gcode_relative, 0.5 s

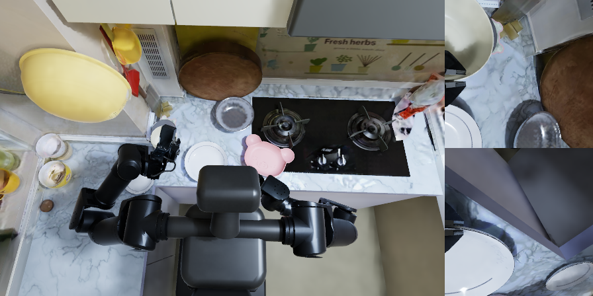R 223 39 29, 25 71 -66, 62 41 67, 5. L 348 214 163, 69 -15 -71, -30 -95 -10, 8. Camera -22 7 1172, 33 1 -95, 3 -100 0

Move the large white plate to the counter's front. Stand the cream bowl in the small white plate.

T1 G91 G1 X0.2 Y-0.1 Z-0.2 A0.0 B0.0 C0.0 S0.0
T2 G91 G1 X-96.8 Y75.8 Z-31.0 A-0.4 B-0.1 C-12.2 S0.0
